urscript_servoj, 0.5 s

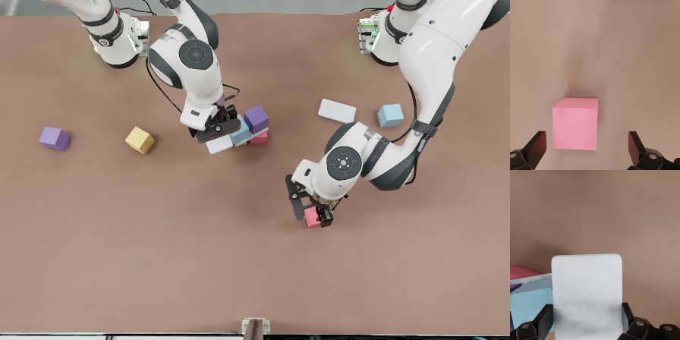R joints 27 16 17 -117 -9 133 29, 424 -116 165, 2 -2 -100, 38 -93 2, 73. L joints -10 44 -24 -85 20 126 37, 635 189 102, 1 0 -100, -97 -24 -1, 86. Camera 856 27 1053, -33 -2 -94, 0 100 -2
servoj([0.4781, 0.2734, 0.3048, -2.0441, -0.1656, 2.3169, 0.5044]) # right
rq_move(37) # right
servoj([-0.1821, 0.7612, -0.4110, -1.4762, 0.3459, 2.2012, 0.6476]) # left
rq_move(0) # left

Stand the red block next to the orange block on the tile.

servoj([0.5950, 0.3193, 0.2821, -1.9610, -0.1253, 2.2737, 1.0132]) # right
rq_move(157) # right
servoj([-0.1800, 0.8575, -0.4002, -1.3691, 0.3552, 2.1714, 0.7179]) # left
